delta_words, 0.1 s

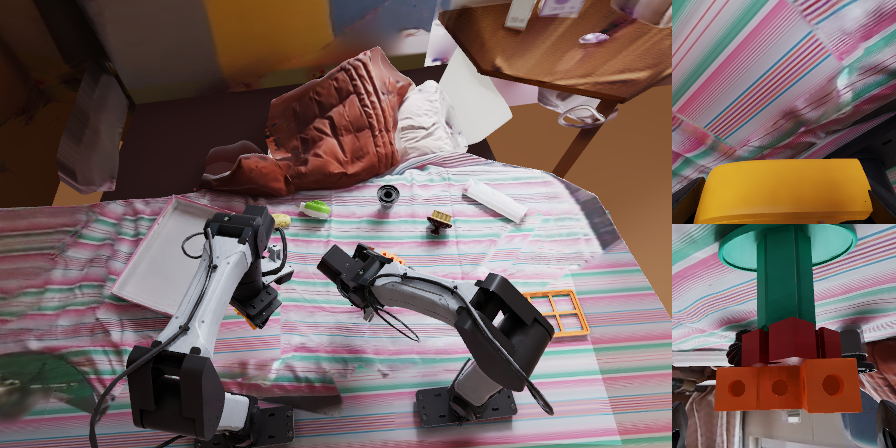R 103 839 407, 38 64 66, -86 -2 51, 93. L -192 782 273, -13 97 -18, 78 -2 -63, 71. Camera 943, -2 85 52, 100 2 0

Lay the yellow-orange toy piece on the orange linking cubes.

R right 3 up 35 near 5 tipaway 4 cw 5 tipleft 5 open 1 L right 5 down 1 away 4 cw 2 close 6
